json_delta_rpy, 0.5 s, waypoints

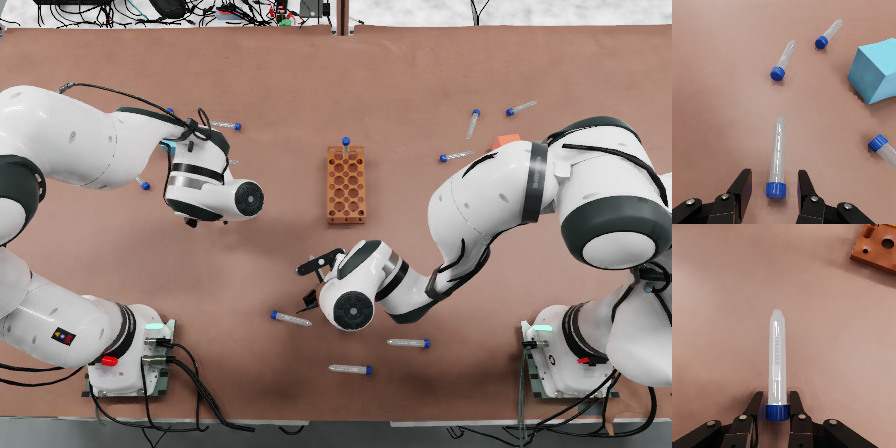R 119 55 19, 33 16 -93, 44 -90 0, 24. L 332 406 59, 30 60 -74, 89 -45 0, 42. Camera -91 18 1045, 35 1 -94, 0 -100 -1

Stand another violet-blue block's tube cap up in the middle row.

{"right": {"position": {"x": 13.1, "y": -2.7, "z": 22.3}, "rotation": {"roll": -2.9, "pitch": -2.2, "yaw": 4.5}, "grip": 0.00}, "left": {"rotation": {"roll": 0.0, "pitch": 0.1, "yaw": 0.0}}}
